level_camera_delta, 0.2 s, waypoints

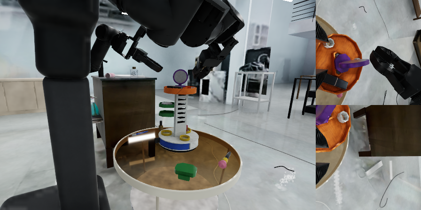R 195 22 799, -24 65 72, 95 1 31, 23. L 8 -9 826, 82 56 -10, -18 9 -98, 41. Camera 377, 0 21 98, 100 -1 0

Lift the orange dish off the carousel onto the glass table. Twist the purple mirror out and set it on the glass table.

R492508514501492500499 L540506476492489498499
